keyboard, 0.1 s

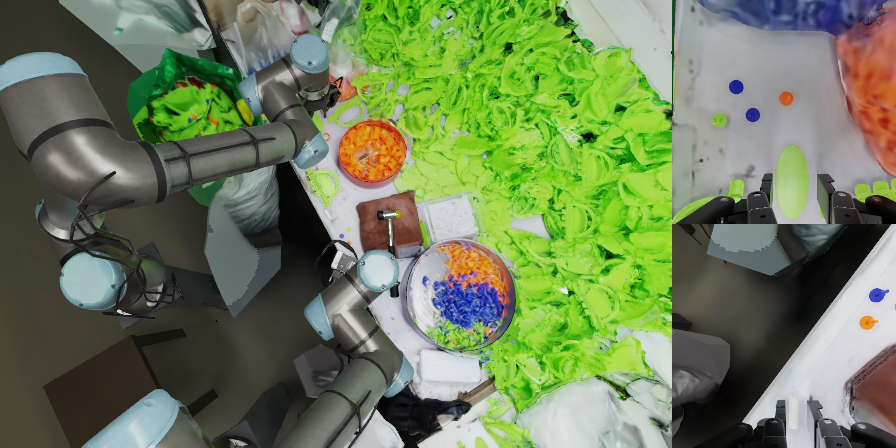R 77 1097 55, 0 100 0, 42 0 91, 21. L -53 1097 479, 0 100 0, 86 0 52, 40. Camera 1121, 0 99 17, 100 0 0

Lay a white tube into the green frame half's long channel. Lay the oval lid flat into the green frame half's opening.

R> f1 x1 L> f1 x1
